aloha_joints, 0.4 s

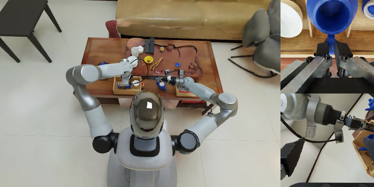R joints -149 -38 91 84 126 -16 -66, 492 -32 204, 2 99 15, 56 11 -82, 85. L joints 103 73 -57 -99 1 -21 31, 555 148 71, 34 0 -94, -2 100 0, 9. Camera -157 22 1176, 47 1 -88, 4 -100 1
[1.795, 1.275, -0.987, -1.719, 0.016, -0.362, 0.546, 0.10, -2.602, -0.671, 1.593, 1.458, 2.193, -0.284, -1.159, 0.92]

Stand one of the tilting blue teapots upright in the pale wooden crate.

[1.847, 1.244, -1.021, -1.718, 0.052, -0.338, 0.575, 0.00, -2.602, -0.671, 1.593, 1.458, 2.193, -0.284, -1.159, 0.92]
